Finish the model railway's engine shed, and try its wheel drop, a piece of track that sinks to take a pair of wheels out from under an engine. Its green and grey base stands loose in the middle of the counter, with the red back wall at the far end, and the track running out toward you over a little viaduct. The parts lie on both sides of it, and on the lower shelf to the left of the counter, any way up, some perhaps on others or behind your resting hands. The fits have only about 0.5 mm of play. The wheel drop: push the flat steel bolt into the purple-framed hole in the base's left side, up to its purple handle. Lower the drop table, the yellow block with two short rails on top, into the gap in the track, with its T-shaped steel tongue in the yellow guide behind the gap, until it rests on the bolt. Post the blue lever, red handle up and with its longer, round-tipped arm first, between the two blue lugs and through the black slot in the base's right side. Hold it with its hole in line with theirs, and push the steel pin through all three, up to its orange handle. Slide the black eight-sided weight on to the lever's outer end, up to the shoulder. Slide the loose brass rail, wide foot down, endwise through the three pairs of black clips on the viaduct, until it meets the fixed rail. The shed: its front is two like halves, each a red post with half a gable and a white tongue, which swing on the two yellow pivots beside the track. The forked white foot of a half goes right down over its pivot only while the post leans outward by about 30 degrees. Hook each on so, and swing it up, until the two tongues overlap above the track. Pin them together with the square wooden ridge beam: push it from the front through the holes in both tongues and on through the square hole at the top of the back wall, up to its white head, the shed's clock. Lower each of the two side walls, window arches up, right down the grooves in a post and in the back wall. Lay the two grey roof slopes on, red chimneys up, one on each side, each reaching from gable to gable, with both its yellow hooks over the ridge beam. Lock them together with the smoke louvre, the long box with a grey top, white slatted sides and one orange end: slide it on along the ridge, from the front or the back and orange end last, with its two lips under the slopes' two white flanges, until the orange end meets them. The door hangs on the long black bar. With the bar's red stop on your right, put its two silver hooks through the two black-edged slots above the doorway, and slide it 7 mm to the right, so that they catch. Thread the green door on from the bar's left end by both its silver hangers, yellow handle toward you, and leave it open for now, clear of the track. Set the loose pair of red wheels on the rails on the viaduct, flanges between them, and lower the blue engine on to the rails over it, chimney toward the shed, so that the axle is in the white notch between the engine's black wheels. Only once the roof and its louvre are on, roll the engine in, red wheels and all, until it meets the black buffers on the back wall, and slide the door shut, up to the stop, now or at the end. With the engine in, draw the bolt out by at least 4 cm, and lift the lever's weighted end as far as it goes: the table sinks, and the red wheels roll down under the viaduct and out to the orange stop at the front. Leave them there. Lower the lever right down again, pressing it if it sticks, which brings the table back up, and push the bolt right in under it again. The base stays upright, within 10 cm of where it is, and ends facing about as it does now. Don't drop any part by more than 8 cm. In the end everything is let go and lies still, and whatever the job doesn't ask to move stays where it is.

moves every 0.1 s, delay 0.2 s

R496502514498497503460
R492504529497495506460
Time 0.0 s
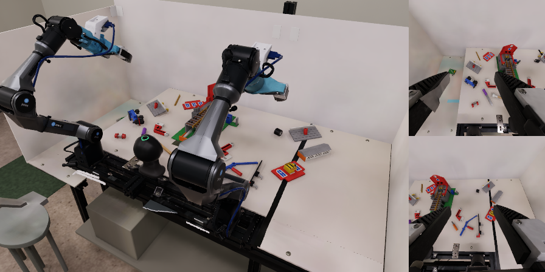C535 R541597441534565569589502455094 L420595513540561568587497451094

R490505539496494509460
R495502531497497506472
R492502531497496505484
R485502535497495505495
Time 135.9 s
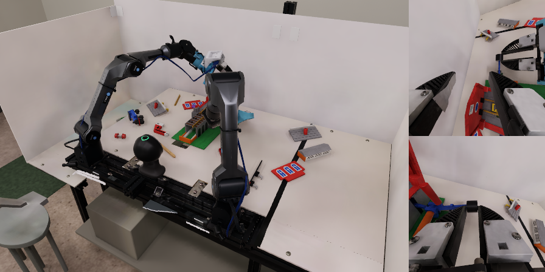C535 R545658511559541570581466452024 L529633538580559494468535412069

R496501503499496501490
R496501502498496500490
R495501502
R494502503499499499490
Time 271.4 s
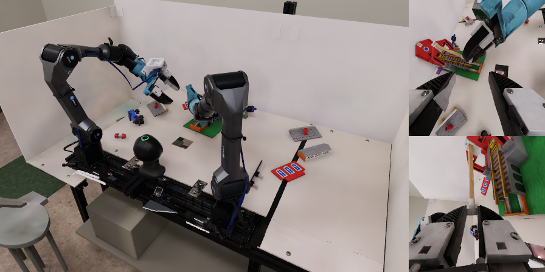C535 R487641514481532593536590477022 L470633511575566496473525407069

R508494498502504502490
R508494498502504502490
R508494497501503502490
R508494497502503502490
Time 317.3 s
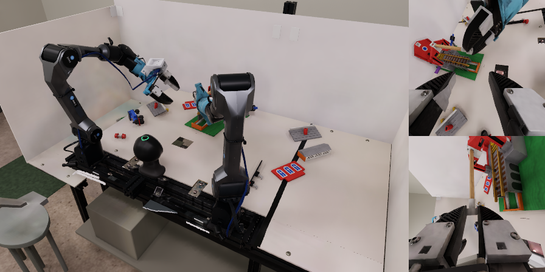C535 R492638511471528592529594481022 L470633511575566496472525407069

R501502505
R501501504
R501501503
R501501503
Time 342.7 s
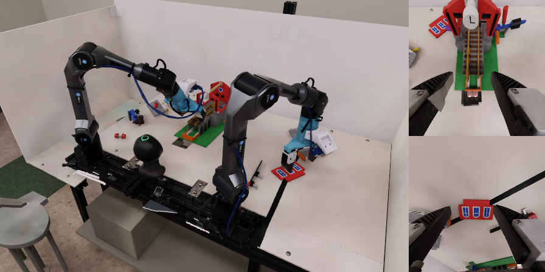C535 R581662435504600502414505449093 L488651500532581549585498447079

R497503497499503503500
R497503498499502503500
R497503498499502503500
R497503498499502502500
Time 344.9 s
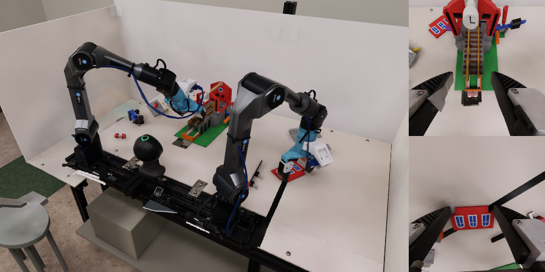C535 R579672434499600500412500453093 L488651500532581549585498447079

R501505501
R501503501
R501503501
R500503501
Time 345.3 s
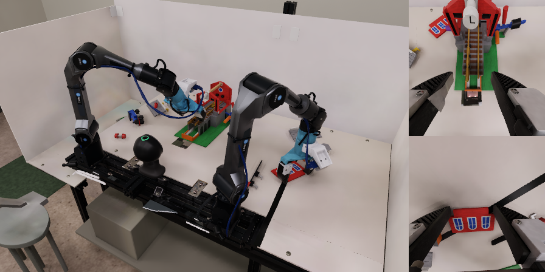C535 R579673433499600500412499453093 L488651500532581549585498447079

R500503501
R500502501
R500502500
R499502500
hold
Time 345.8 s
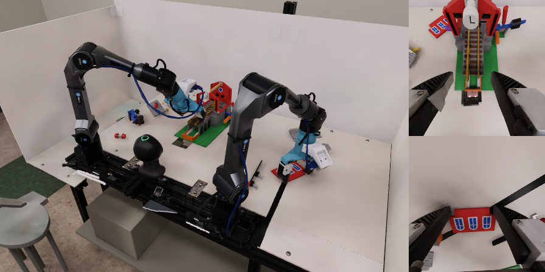C535 R579674434500600500412500453093 L488651500532581549585498447079

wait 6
R499502500
R499502500
R499502500499499500460
R499502500499499500460
R497502498499499501460
R497501497499499502460
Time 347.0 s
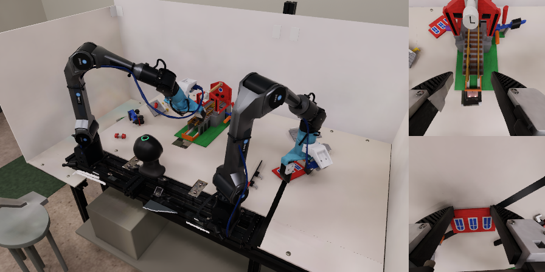C535 R580674434502600501412502453079 L488651500532581549585498447079

R496502497499499502460
R497501497499500502460
R497501497
R497501498
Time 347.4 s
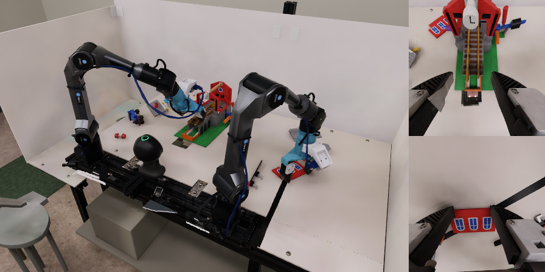C535 R580674435502600501412502453078 L488651500532581549585498447079

R497501498
R497501498
R497501498
R497501499
R497501499
R497501499
R498501499
R498501499
R498501499
R498501499
R498501499
R498501499
R498501499
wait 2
R499501499
R499494499 L501486495497502496460
R498487499 L503471490494503493460
R499482499 L504460486491504490460
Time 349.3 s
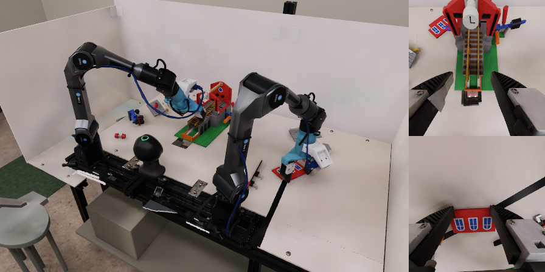C535 R580674434501600501412502452078 L488651500532581548585498447072

R503483502 L503466490493503491475
R503478515506500496490 L503466492493504491488
R502473528512500494490 L503463493493506491500
R501469537515501494490 L505455491493507489500
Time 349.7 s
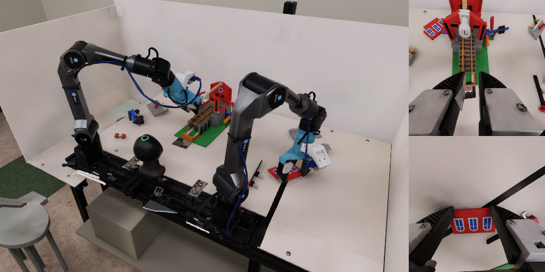C535 R575673432493600496412493453078 L489642495540582541582488443024

R506472534514501492490 L504464493495506490500
R504473537515501493490 L504464496496506490500
R502472542518501493490 L505460498496507489500
R498471548520501493490 L507452499496509487500
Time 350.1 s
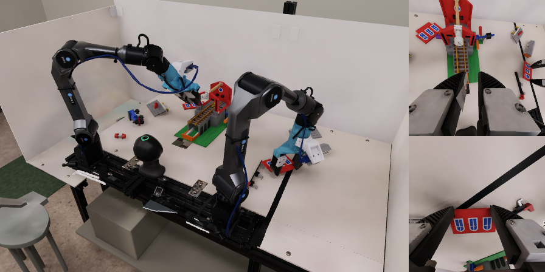C535 R570669438490599504412493453078 L491631493550580533576477439023

R502474540517501493490 L506461499498507489500
R502473539517502493490 L508461503500507489500
R500471541518502493490 L510460508501508489500
R497468546520502493490 L513453511502510487500
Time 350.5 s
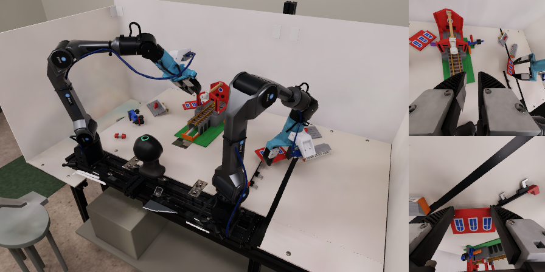C535 R564665447487598516412496453078 L492620493560576526568469434023

R502472538517502493490 L510462508501508489500
R502470538518502493490 L514466512502508490500
R499468540519502494490 L518468518502509490500
R495464544521502495490 L523466522504510490500
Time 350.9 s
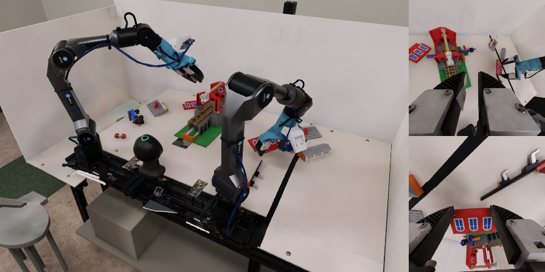C535 R559661456484595528412499453078 L496609497569570520559463428023

R501468536517502494490 L517476516503507493500
R501467535517503494490 L521484514501509494500
R498464537518503494490 L526489515499511495500
R494460541520503495490 L532490518499514494500
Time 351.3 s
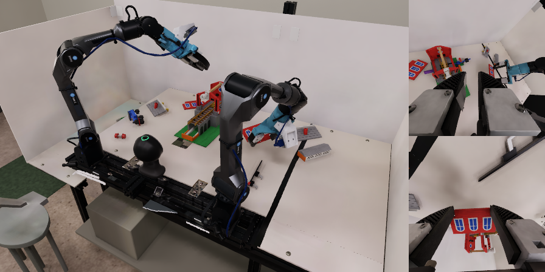C535 R552656465480589540412501453078 L502600503576563516548462421023

R499465533517503495490 L523492512499510495500
R499464532517504496490 L512494505499506496500
R496461534518504496490 L504495501499502497500
R491457538520503497490 L501494500
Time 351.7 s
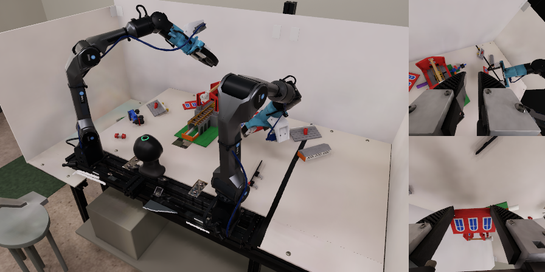C535 R546651473476583550412503453078 L510599508580560506537459416023

R498462531517504496490 L501494501
R497461529517504497490 L501495501
R494459531518504498490 L501495501
R490454534520504499490 L500496502
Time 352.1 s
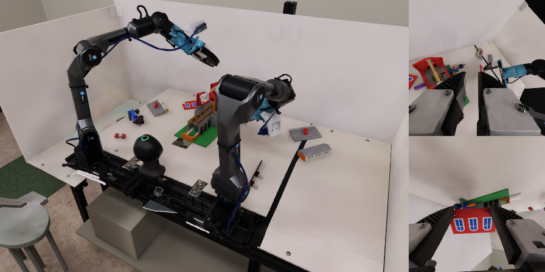C535 R540644480472576559412504453078 L511599508580559504535458416023

R496460528517504498490 L500497502
R496459527516505498490 L500497501
R492457528517505500490 L500498500
R489455529518505501490 L500498500
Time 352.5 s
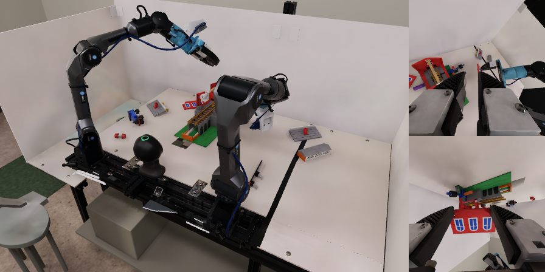C535 R533638486468567567412504453078 L511598508581559504535458416023

R495459524516505500490 L500498501
R497462521514505499490
R499465520513505499490
R499466519512506499490
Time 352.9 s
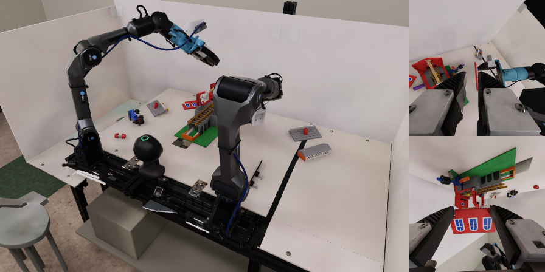C535 R527632493464557574411503454078 L511598508581559504535458416023

R501467517512506499490
R503470515511506499490
R505471513510505498490
R506472513509505497490
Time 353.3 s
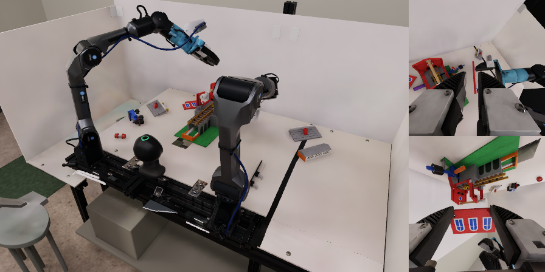C535 R522628497461550577411502454078 L511598508581558504535458416023

R506473512509506497490
R506473513509506497490
R507473513509506498490
R509475510508506497490
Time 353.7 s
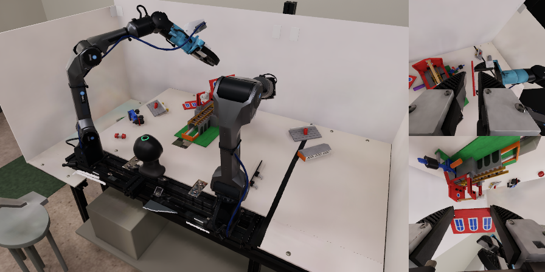C535 R520625499460547579411501454078 L511598508581558504535458416023

R510478509507505496490
R511480508506505496490
R512480507506506496490
R512480507506506496490
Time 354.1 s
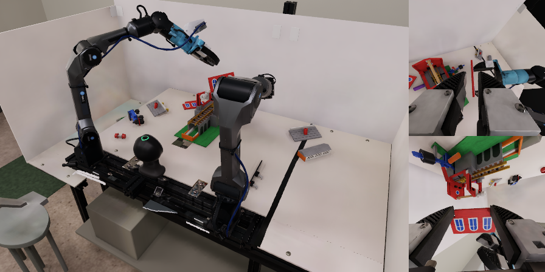C535 R519624500460545580411501455078 L511598508581558504535458416023

R512480507506506496490
R510482506505504496490
R506485504504503497490
R503490502502501498490
